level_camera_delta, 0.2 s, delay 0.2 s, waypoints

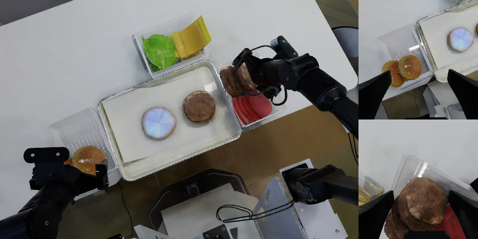R 198 709 260, -20 92 32, 72 37 -59, 99. L -225 589 -3, -1 91 41, 100 0 3, 99. Camera 756, 0 98 17, 100 0 0

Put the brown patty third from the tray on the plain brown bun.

R500498500500500501472 L500501500500500500501
